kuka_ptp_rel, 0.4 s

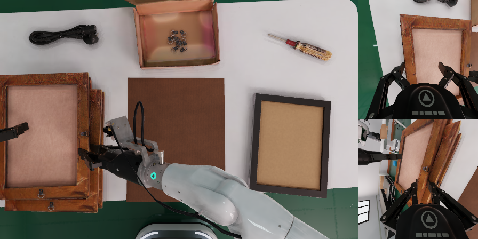R joints 77 -84 -72 60 -93 -34 105, 418 234 97, 17 77 -61, 28 -63 -72, 32. L joints -93 42 46 -20 96 73 -53, 488 441 91, 32 -23 -92, -4 -97 24, 103. Camera 447 -6 856, 7 -1 -100, 0 -100 1

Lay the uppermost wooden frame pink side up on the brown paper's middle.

R: PTP_REL {A1 4.18, A2 0.96, A3 -5.83, A4 4.52, A5 -1.91, A6 2.98, A7 9.75}
R: GRIP(31.0)
L: PTP_REL {A1 -1.33, A2 -0.53, A3 -0.28, A4 -2.30, A5 0.71, A6 2.08, A7 -1.99}
